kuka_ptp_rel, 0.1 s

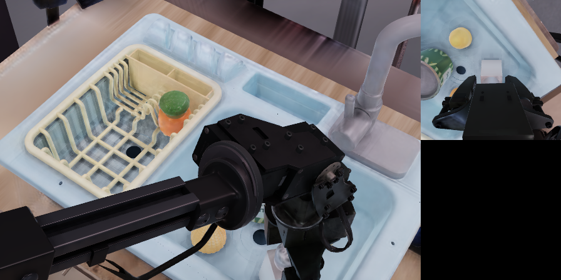R joints -21 -1 23 0 66 24, 265 -98 90, 1 0 -100, -72 -69 -1, 38. Camera 28 -172 571, 51 33 -79, 54 -84 0

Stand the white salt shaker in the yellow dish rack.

PTP_REL {A1 -0.02, A2 -0.19, A3 0.30, A4 0.05, A5 -0.54, A6 -0.05}
GRIP(26.1)
